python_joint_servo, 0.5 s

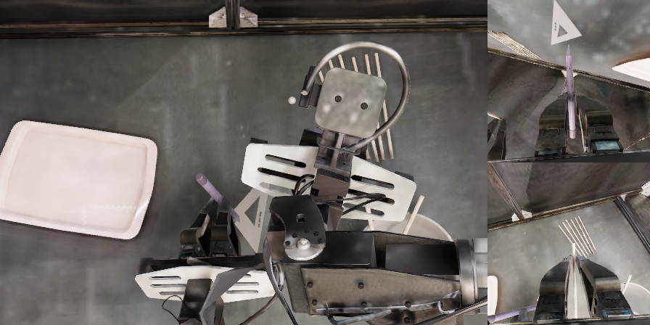R joints -3 12 6 -47 87 112, 175 -109 195, 71 -22 -67, -27 -96 3, 3. L joints -9 28 11 66 73 34, 120 16 104, 86 -13 -50, -3 96 -29, 8. Camera -7 -13 703, 29 0 -96, -1 -100 0
right.servo_j([-0.047, 0.215, 0.102, -0.818, 1.517, 1.955])
right.gripper.move(0.003)
left.servo_j([-0.162, 0.494, 0.193, 1.144, 1.272, 0.590])
left.gripper.move(0.008)

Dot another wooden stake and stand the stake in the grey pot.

right.servo_j([0.137, 0.092, 0.245, -0.987, 1.780, 2.094])
right.gripper.move(0.000)
left.servo_j([-0.163, 0.492, 0.182, 1.142, 1.275, 0.590])
left.gripper.move(0.000)
